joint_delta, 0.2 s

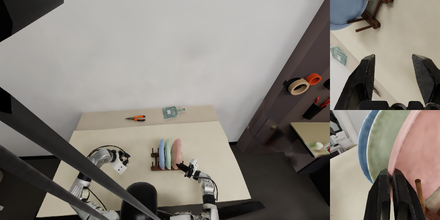R joints -15 -45 -2 11 55 16 58, 315 -164 129, 57 82 -5, 77 -55 -33, 4. L joints -77 73 -48 10 -5 -32 -72, 323 127 192, 35 -45 -82, -47 67 -57, 38. Camera -111 -56 1020, 70 -4 -71, -3 -100 2

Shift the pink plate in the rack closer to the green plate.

R509485506454489513463496 L500500500500500500500501
